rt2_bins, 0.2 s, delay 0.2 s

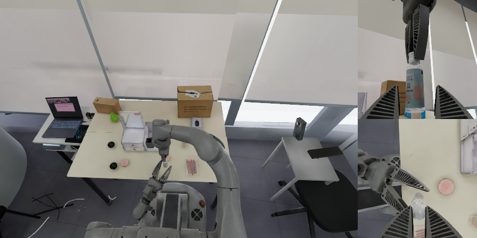R 486 43 193, 0 0 -100, 100 -4 0, 22. L 481 42 119, 77 -45 46, -50 -86 -1, 66. Camera -78 -66 1264, 64 2 -77, 3 -100 0

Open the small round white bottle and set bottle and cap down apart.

0 128 128 128 128 128 128 222 129 128 132 138 143 115 112
